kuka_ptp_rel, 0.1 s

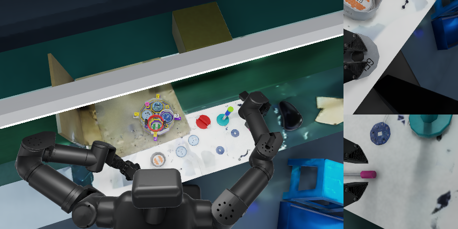R joints -73 -46 88 -55 -12 66 69, 476 -504 51, -18 -11 -98, 56 -83 -1, 34. L joints 72 120 26 -142 22 16 -23, 130 102 59, -28 -50 -82, -86 50 -1, 20. Camera 76 -48 1329, 32 1 -95, 6 -100 1

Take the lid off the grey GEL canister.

R: GRIP(34.6)
L: PTP_REL {A1 1.83, A2 0.85, A3 0.45, A4 1.64, A5 -0.37, A6 -0.62, A7 0.68}
L: GRIP(0.0)
